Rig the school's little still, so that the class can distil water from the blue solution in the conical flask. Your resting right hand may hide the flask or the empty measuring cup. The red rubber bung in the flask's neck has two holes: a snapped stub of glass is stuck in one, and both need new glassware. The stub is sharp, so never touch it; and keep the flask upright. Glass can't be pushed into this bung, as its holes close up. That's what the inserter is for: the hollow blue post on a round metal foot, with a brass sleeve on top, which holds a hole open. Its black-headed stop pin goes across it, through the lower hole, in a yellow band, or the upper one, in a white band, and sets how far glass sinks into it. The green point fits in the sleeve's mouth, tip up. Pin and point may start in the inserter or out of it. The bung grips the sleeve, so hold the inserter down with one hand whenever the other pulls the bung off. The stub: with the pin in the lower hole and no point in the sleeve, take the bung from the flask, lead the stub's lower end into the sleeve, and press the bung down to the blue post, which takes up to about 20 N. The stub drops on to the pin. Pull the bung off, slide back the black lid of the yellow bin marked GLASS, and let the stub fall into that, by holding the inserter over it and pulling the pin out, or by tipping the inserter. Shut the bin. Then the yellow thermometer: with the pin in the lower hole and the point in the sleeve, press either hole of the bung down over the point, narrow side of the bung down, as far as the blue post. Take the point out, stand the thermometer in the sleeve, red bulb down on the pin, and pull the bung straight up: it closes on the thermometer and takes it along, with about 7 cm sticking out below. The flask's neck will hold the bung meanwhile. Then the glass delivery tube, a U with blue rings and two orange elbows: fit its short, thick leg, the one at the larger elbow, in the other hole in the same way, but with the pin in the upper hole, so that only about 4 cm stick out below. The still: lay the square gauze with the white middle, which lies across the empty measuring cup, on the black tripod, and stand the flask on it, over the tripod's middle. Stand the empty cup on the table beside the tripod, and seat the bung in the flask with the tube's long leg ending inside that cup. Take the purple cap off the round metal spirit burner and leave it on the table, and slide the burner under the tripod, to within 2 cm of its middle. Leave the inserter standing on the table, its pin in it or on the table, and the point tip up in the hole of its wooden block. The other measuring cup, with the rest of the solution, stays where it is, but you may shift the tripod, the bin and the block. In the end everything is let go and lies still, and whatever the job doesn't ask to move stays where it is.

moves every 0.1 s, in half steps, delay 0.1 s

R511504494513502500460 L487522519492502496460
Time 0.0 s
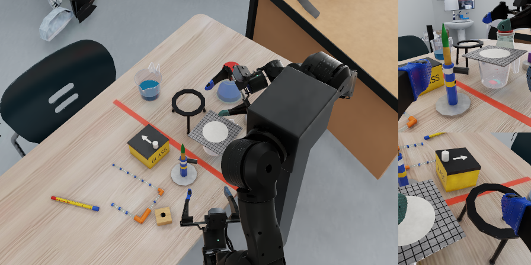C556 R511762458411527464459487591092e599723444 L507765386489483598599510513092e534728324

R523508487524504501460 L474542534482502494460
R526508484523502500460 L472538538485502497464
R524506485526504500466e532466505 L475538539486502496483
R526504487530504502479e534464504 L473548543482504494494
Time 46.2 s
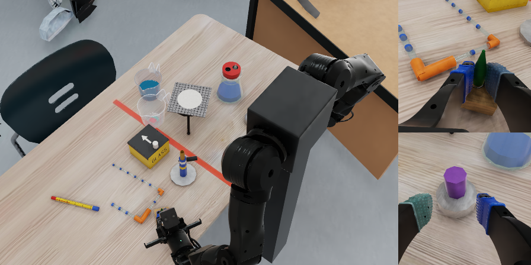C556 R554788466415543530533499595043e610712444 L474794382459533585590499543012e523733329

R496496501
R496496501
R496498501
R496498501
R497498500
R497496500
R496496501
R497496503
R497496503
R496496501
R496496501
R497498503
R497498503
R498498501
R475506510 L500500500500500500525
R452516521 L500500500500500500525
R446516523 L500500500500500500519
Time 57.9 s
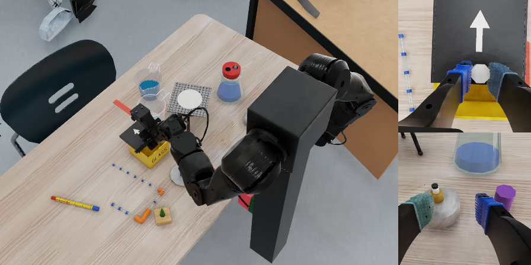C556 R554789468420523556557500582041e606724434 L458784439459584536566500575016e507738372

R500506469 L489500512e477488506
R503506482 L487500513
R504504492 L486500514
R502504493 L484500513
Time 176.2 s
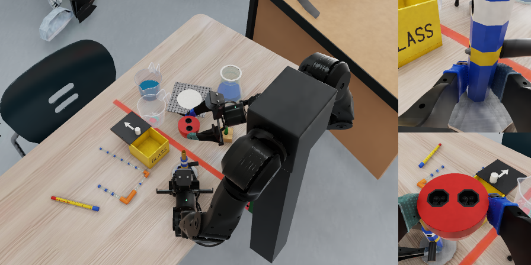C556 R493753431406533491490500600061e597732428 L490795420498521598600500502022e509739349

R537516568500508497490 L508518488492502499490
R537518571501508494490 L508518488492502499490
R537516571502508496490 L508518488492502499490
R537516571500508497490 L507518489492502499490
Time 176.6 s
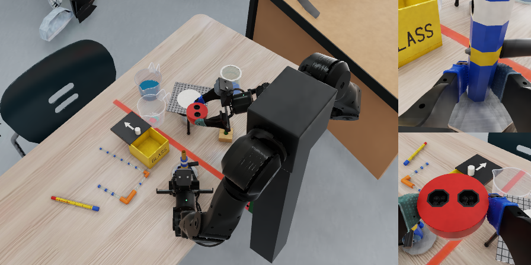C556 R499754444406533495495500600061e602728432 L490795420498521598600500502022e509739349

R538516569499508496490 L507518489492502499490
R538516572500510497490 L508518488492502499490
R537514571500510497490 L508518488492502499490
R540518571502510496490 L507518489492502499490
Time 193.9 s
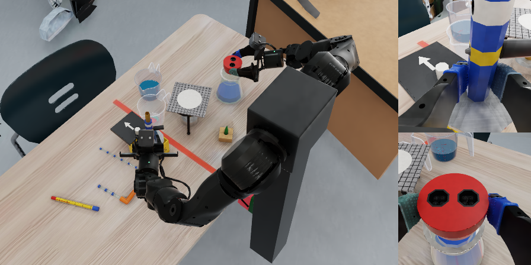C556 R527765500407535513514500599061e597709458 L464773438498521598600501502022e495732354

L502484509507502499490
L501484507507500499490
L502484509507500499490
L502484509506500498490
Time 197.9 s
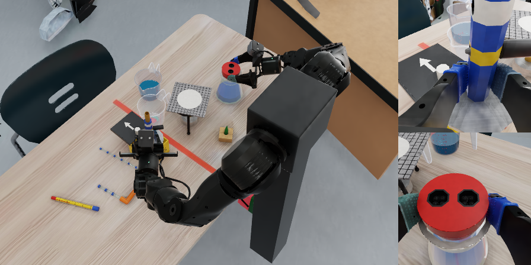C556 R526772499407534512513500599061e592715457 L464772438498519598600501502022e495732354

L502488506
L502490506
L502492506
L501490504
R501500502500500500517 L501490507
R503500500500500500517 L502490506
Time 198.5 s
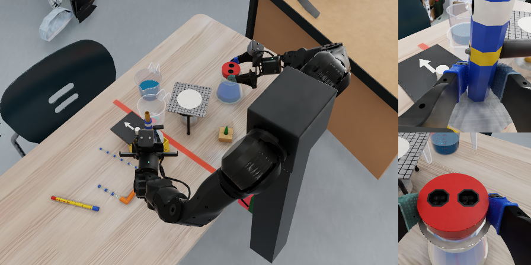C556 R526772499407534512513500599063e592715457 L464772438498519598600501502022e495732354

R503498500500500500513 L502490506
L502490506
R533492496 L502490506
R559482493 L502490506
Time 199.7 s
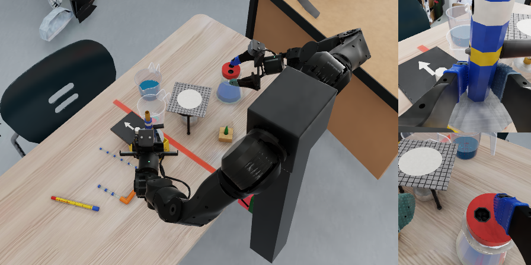C556 R524763486408538505506501600076e602703458 L464771439498518598600501502022e494732354

R464498462502494490500
R449494443499492493500
R468492467
R468496464499496498500
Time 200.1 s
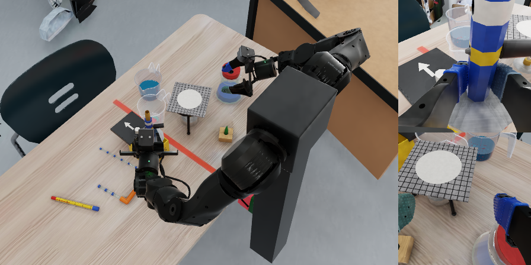C556 R517762478410543502502499600076e601703458 L464771439498518598600501502022e494732354

R462500459501494492500
R445494442498490494500
R465494464
R468496464500496497500
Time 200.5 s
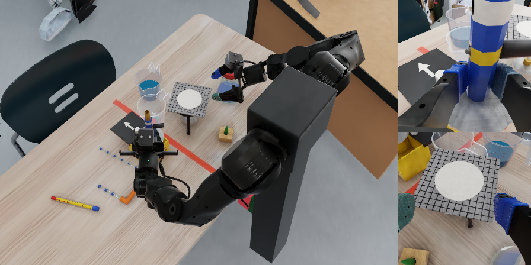C556 R509761470411546498498500600076e599706458 L464771439498517598600501502022e494732354

R462502456502496493500
R447496438499490496500
R469498461499494496500
R469496466501496494500
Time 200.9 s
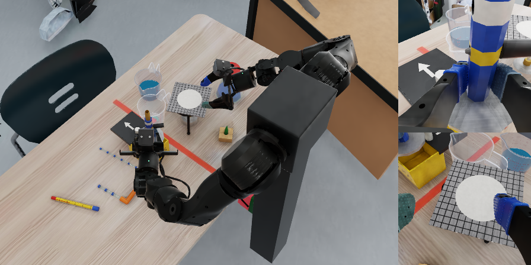C556 R501761462413549495494499600076e595710459 L464771439498517598600501502022e494732355

R463502458501494492500
R447496438498490494500
R470498463499496496500
R469498466500496497500
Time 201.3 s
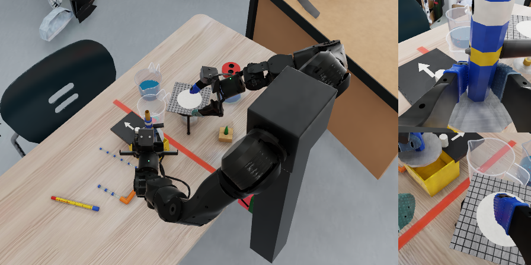C556 R493761454415553492490500600076e589715459 L464771439498517598600501502022e494732355

R463504458501494492500
R453498445499492493500
R471498467499496496500
R479502474500496497500
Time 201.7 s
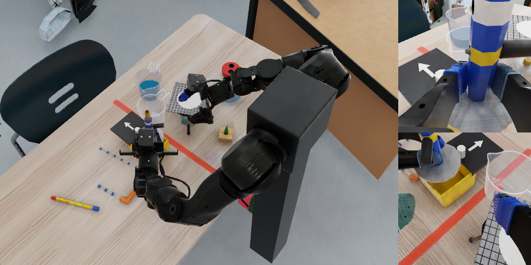C556 R485760446418556489486500599076e582719458 L464771439498517598600501502022e494732355

R480504475501496494500
R479504474
R482502481500498497500
R489506486
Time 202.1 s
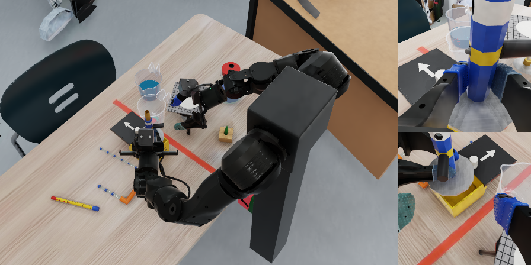C556 R481760441419558487483500599076e577721458 L464771439498517598600501502022e494732355

R490504490502500496500
R494506492
R492504491499500496500
R492506491
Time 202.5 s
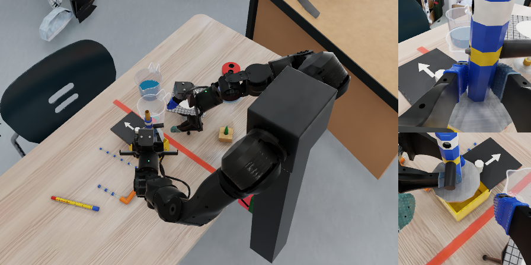C556 R479760439420559486483500599076e574722457 L464771439498517598600501502022e494732355

R491504492
R499506496
R503506500
R504506502
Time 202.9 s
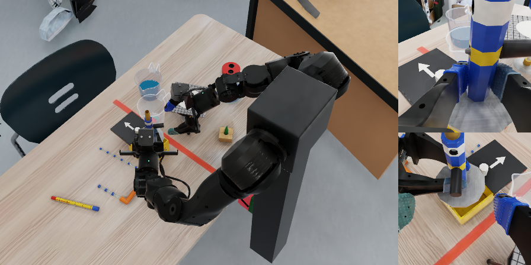C556 R477760437421559486482500598076e572722457 L464771439498517598600501502022e494732355

R504506502
R504506502
R504506502
R504506502
R504506502
R504504502
hold
R500502500502498499460
R500502500502498499460
R492510499502500499462
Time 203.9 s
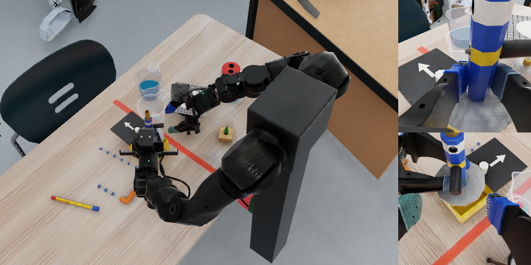C556 R478760437421560486482500598044e571723457 L464771439498517598600501502022e494732355

R485514497500502500480
R484516493500500500492
R486510496
R489508499
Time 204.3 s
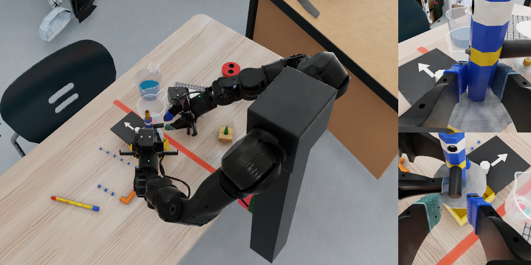C556 R475764437422561487483500599024e569724456 L464771439498517598600501502022e494732355

R486506499
R485506497
R486506496
R490504498
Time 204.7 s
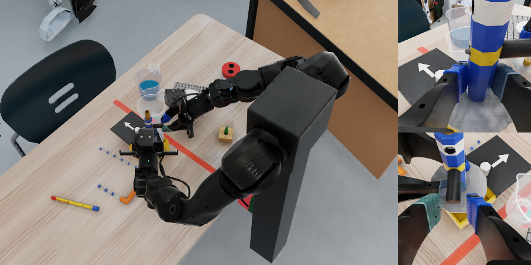C556 R473765437422561487483500599024e567724455 L464771439498517598600501502022e494732355

R494502499
R496498498
R496496498
R496498498
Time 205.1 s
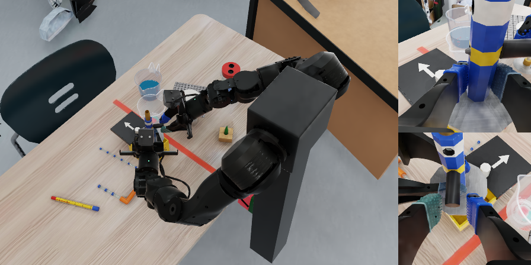C556 R473766437422561487483500599024e566725455 L464771439498517598600501502022e494732355

hold
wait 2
R499496498
hold
hold
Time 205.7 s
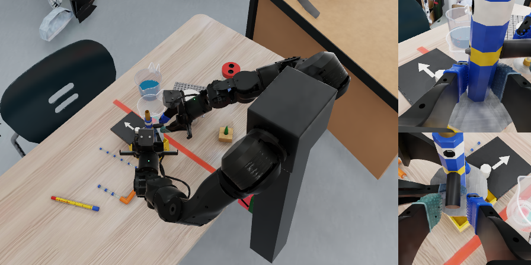C556 R472766437422561487483500599024e566725454 L464771439498517598600501502022e494732355

R500498500498500501495
R500498500498500501495
R500500500500500500493
R501500502500502500493
R501500502500502500493
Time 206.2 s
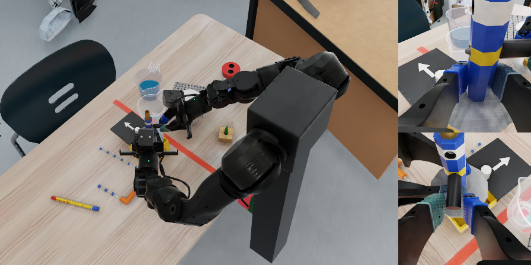C556 R472765436421560487483500599015e566725454 L464771439498517598600501502022e494732355

R501502502499500498493
R502500499499500498494
R500500500500500500495
R501500502500500500495
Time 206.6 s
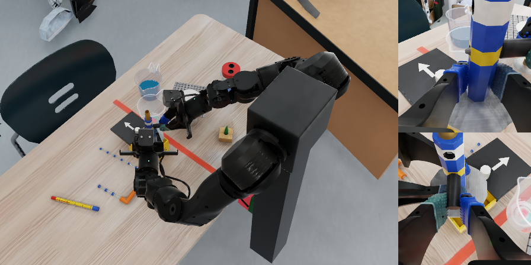C556 R472765437421560487483500599012e566725454 L464771439498517598600501502022e494732355

R500500500500500500506
hold
R508500501
R517500502
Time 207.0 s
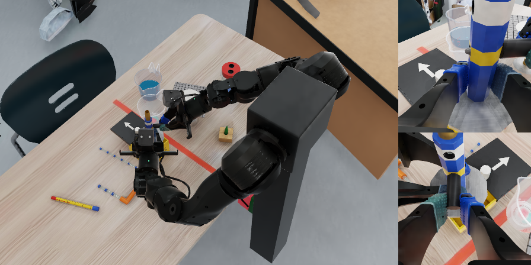C556 R472765437421560487483500599012e567724455 L464771439498517598600501502022e494732355

R515500503
R515502503
R515502503
R515502503
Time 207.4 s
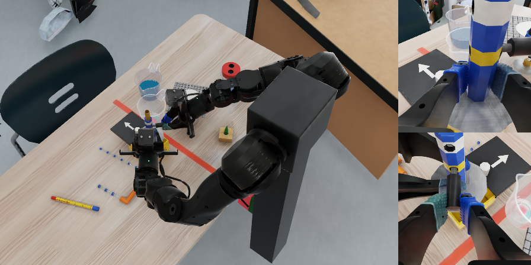C556 R475765437421560487483499598012e569724455 L464771439498517598600501502022e494732355

R515502503
R517502505
R517502505
R511502501
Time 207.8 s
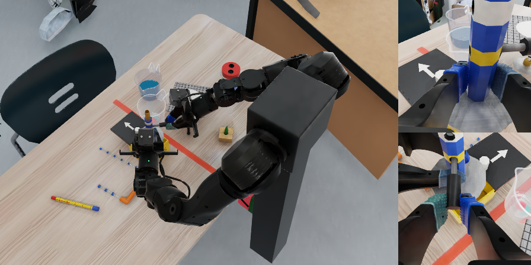C556 R477765438421560486482499598012e571724456 L464771439498517598600501502022e494732355

R506502501
hold
hold
hold
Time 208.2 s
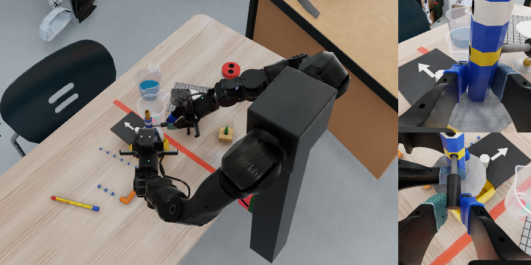C556 R478765438421560486482499598012e571723456 L464771439498517598600501502022e494732355

hold
hold
hold
hold
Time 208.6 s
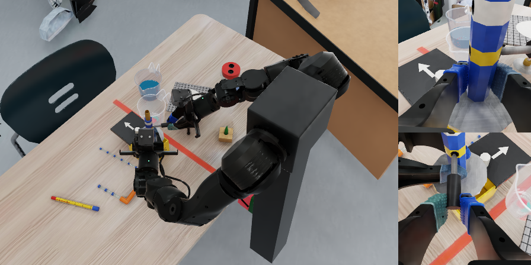C556 R478766437421560486482500598012e572723456 L464771439498517598600501502022e494732355

hold
hold
hold
R494500499
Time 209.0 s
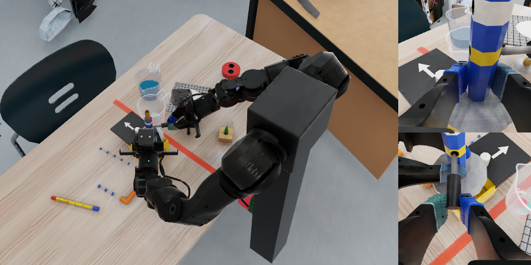C556 R478766438421560486483500598012e572724456 L464771439498517598600501502022e494732355

R489498499
R487498497
R486498496
R483498495
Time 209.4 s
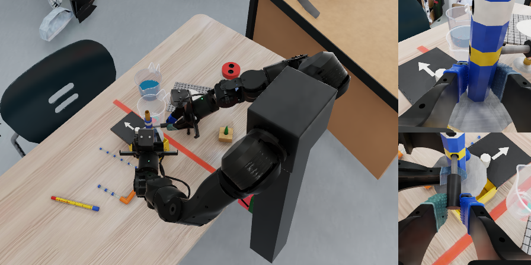C556 R477766437421560487483500599012e571724455 L464771439498518598600501502022e494732355

R485498497
R485500497
R483500495
R486498496
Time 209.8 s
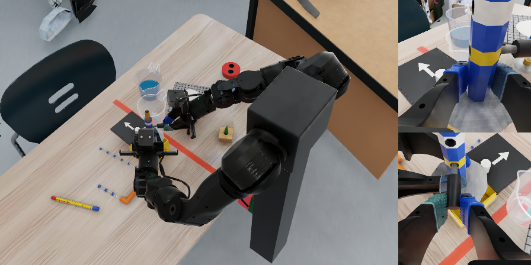C556 R474766437421560487483500599012e568724455 L464771439498518598600501502022e494732355

R487498497
R485498497
R486498496
R490498498
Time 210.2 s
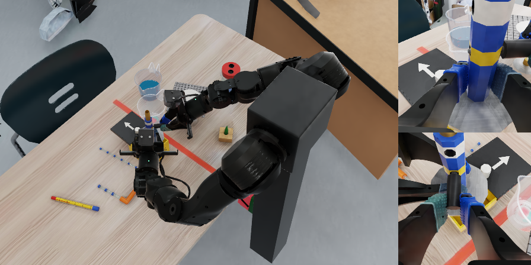C556 R472765436421560487483500599012e567725454 L464771439498517598600501502022e494732355

R494500499
R496500498
R496498498
R496498498
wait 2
R496498498
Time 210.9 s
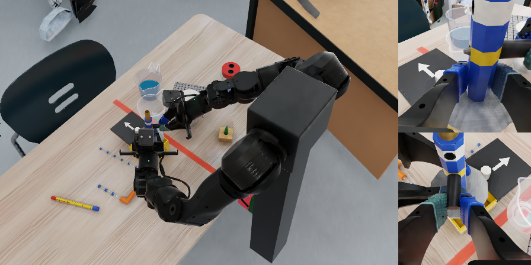C556 R472765436421560487483500599012e566725454 L464771439498517598600501502022e494732355

hold
hold
hold
hold
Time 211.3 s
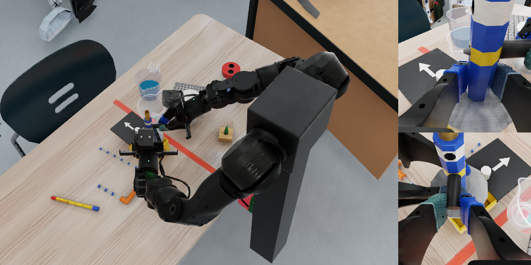C556 R472765436421560487483500599012e565725454 L464771439498517598600501502022e494732355

R499498498500500500517
R500498500500500500517
R501500502500500500511
R503502503
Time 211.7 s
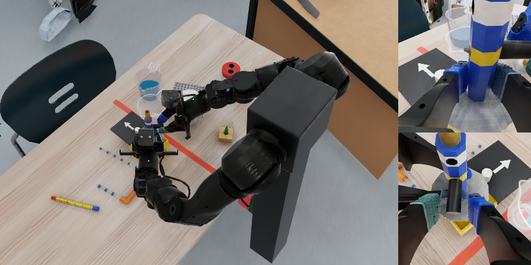C556 R471765436421560486483500598029e566724455 L464771439498517598600501501022e494732355

R529488507
R556474511
R569468516
R574484518498504501500
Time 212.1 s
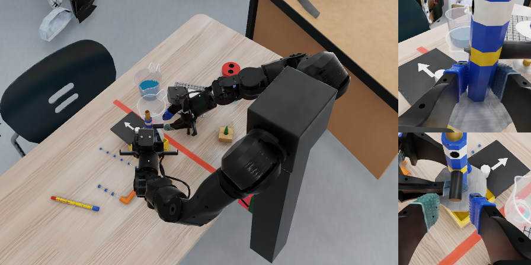C556 R479760437421560486482499598029e573722457 L464771439498517598600501501022e494732355

R575496519499506506500
R567506515500508503500 Le490492498
R559518516499508506500 L527500496499496498490e500496474
R559528519500510510500 L554504487
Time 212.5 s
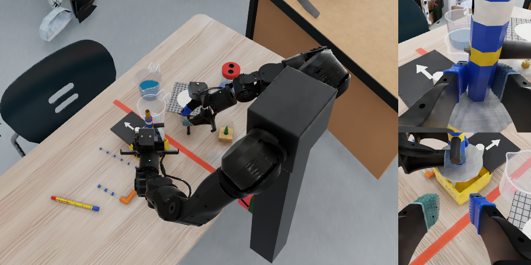C556 R490759440417555488486499599029e585718458 L466770440497517599600501503022e495732353

R572546522499510506500 L570508479499496498490
R547530513498506501500 L543514480496496498490
R548532515500508500500e536492484 L545512482
R557534516499508508500e542492482 L550506482497494500490
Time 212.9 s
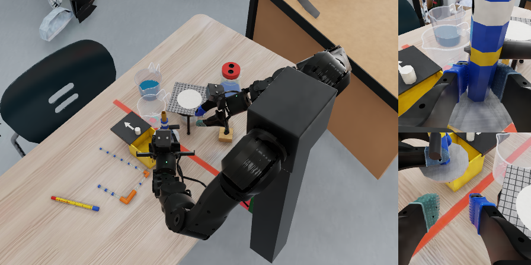C556 R499764443413549493491499600029e594716455 L476770438495517598600501505022e498733346

R574550522499510506500 L570508482496494498490
R548532521503508500500 L549512484
R547530516501508502500 L541516484
R556532519500508510500 L544518485497496500490
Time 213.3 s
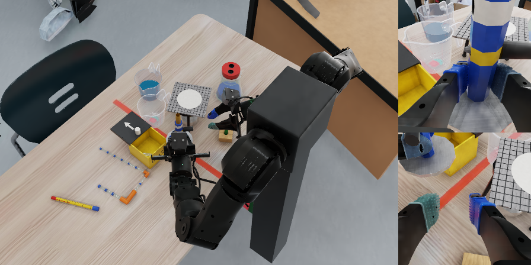C556 R508769445410543497496500600029e600715453 L486771436492518598600501508022e503734342

R577552525501510504500 L557518485497494500490
R551534515502506499500 L542518489
R550534511500506500500 L532530495
R557534513501508507500 L523544497499496498490
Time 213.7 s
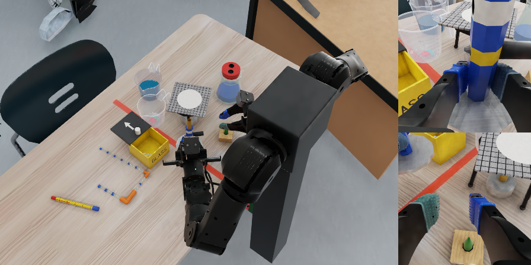C556 R518775450407537502502499600029e602715450 L494775434490518598600501510022e506735341

R575552516500510503500 L523556497496494498490
R556560506498506504500 L522560498
R541568503 L513556500499496498490
R529564497499504498500 L506552501
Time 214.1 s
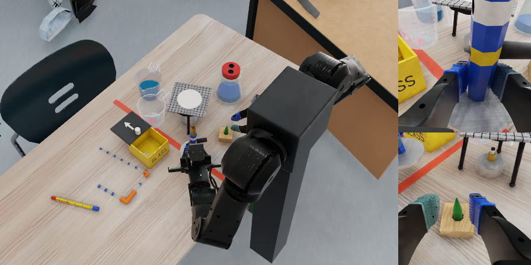C556 R528786452406533506507500600029e602718447 L496786432486520597599501514022e510738345

R520542499 L504530505
R512520498 L504528505
R509506498 L503528503
R506502498 L504526502
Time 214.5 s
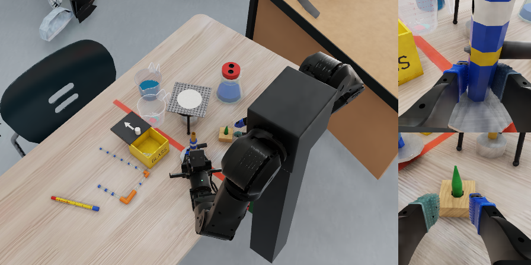C556 R530791452406534508508500600029e600723444 L496792433485520597599500515022e512740351

R506502498 L506520501496500498490
R506502498 L506516498494500499490
R506502498 L506518495494502499490
R506502498 L507518492494502499490
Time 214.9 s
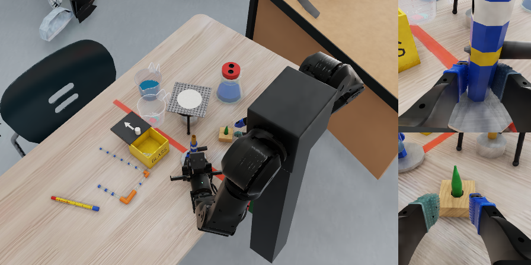C556 R530791452406534508508500600029e600723444 L496795432485521596599500516022e513741353

R506502498 L507520492493502498490
R506502498 L507524489492502499490
L507526489489502499490
L507526489489502499490
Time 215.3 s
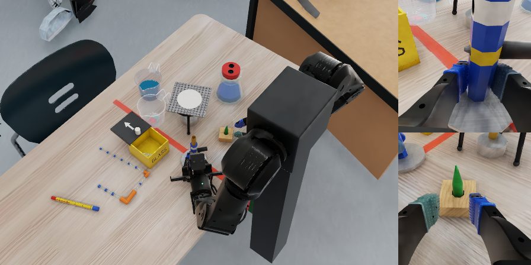C556 R530791452406534508508500600029e600723444 L496795432485520597599500515022e513741354

L507524489489502499490
L505522491490500500490
L505522491489500499490
L507522489489500499490
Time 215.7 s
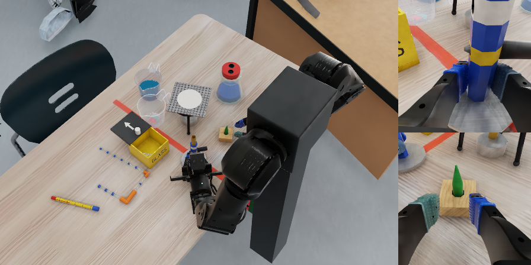C556 R530791452406534508508500600029e600723444 L496795433485520597599500515022e513741354

L506522488490500500490
L506522488492502499490
L504524486492502499490
L504522486489502499490
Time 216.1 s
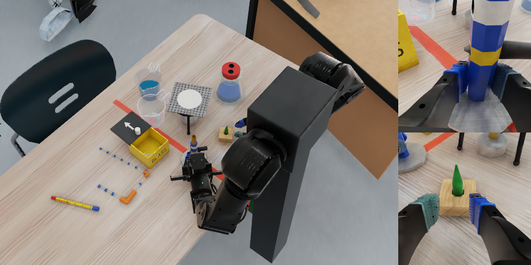C556 R530791452406534508508500600029e600723444 L497795433485520597599500515022e513741355

L504522486489500499490
L506522488489500499490
L506522485490500500490
L506522485492500499490
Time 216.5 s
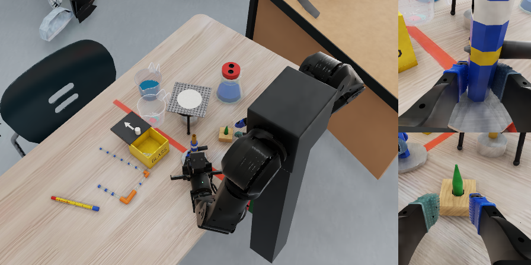C556 R530791452406534508508500600029e600723444 L497795433485520597599500515022e513741355

R484508503 L506522485490500498490
R474514503 L504522486490500498490
R467514504 L504522486489500499490
R471510506 L504522486490500500490
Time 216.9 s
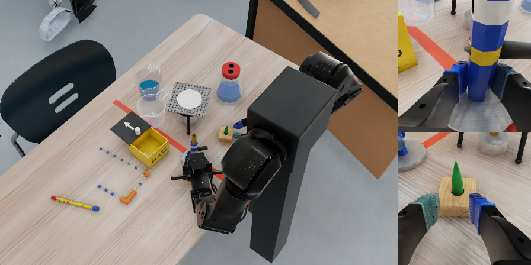C556 R528793452406534508508500600029e599724443 L497795433485520597599500515022e513741355

R481506505 L504522486492502499490
R483504504 L505522483492502499490
R481504502 L504522486489500499490
R478504502 L504522486489500499490
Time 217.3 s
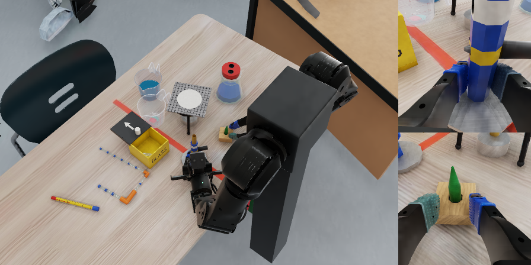C556 R525794453406535508508500600029e596726443 L497795433485520597599500515022e513741355

R480506501 L504522486490500498490
R480506501 L503522485492500499490
R483504501 L503522485490500500490
R490504500 L503522485489500499490
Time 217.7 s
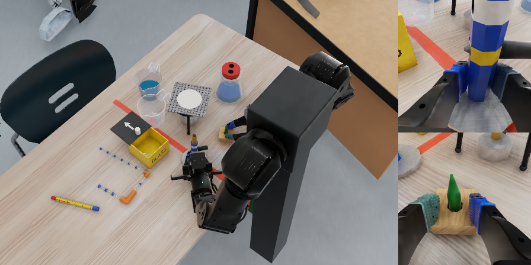C556 R522795453406534508508500600029e595727443 L497795433485520597599500515022e513741355

R496504501 L503522485489502499490
R496504501 L503522485492502499490
R496504501 L503522485492500499490
R496504501 L504522486490500500490
